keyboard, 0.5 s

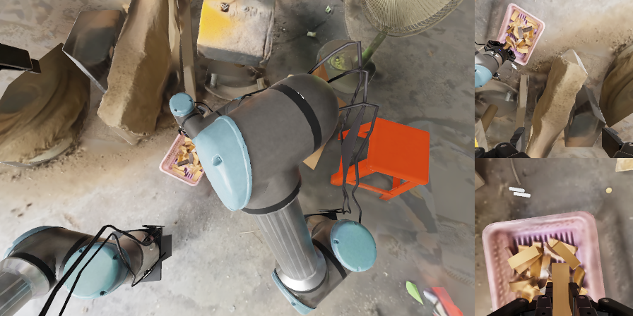R -147 879 345, 0 100 -1, 84 -1 -54, 21. L -391 327 263, -3 87 50, -100 2 -8, 88. Camera 566, 4 96 29, 100 -4 0

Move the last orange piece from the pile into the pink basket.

R> a15 r9 s4 q6 x21
